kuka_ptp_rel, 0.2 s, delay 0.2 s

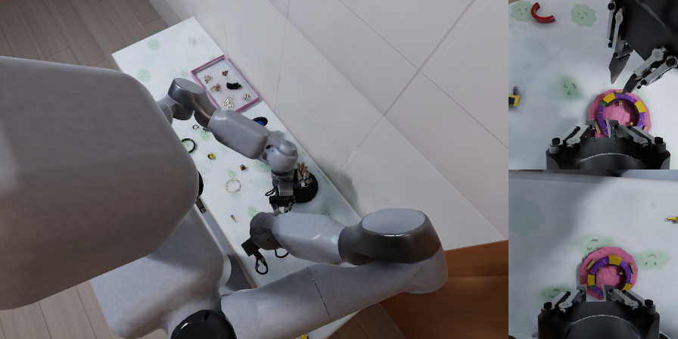R joints -142 -77 61 125 -19 -29 -38, 269 -78 76, 22 4 -98, -6 100 3, 23. L joints 15 -59 47 -93 1 22 64, 318 -48 60, -23 -43 -87, -87 49 -1, 16. Camera 107 -174 1105, 21 31 -93, 83 -56 0

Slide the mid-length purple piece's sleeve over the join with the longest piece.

R: PTP_REL {A1 -1.00, A2 -1.00, A3 -0.14, A4 -0.32, A5 -1.39, A6 -1.12, A7 -0.78}
R: GRIP(21.7)
L: PTP_REL {A1 0.06, A2 0.01, A3 0.04, A4 0.04, A5 0.01, A6 -0.05, A7 -0.06}
L: GRIP(16.0)
